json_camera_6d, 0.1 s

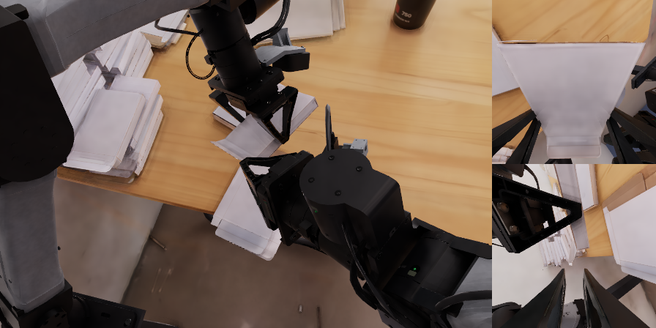R 10 11 457, -58 -37 73, 27 76 60, 27. L 27 -59 531, 36 70 62, 57 36 -74, 87. Camera 558, -10 -46 -88
{"right": {"position": [0.010, 0.011, 0.457], "rotation": [0.770, -0.538, 0.341, 0.266, 0.758, 0.596], "gripper": 0.027}, "left": {"position": [0.027, -0.059, 0.531], "rotation": [0.737, -0.621, 0.267, 0.571, 0.360, -0.738], "gripper": 0.087}}

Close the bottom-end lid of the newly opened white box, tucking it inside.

{"right": {"position": [0.009, 0.009, 0.460], "rotation": [0.818, -0.300, 0.491, 0.041, 0.882, 0.470], "gripper": 0.026}, "left": {"position": [0.027, -0.059, 0.531], "rotation": [0.737, -0.620, 0.267, 0.571, 0.360, -0.738], "gripper": 0.083}}
